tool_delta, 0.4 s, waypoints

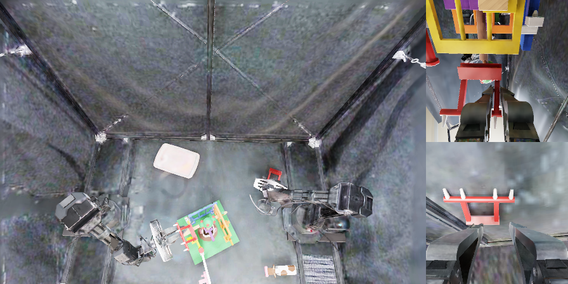R 315 1190 380, 19 82 55, -95 0 32, 31. L -86 1010 121, 87 -24 43, -44 1 90, 7. Camera 1249, 3 90 44, 100 -3 0

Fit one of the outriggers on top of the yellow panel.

R500500500500500500501 L510500499500500500493
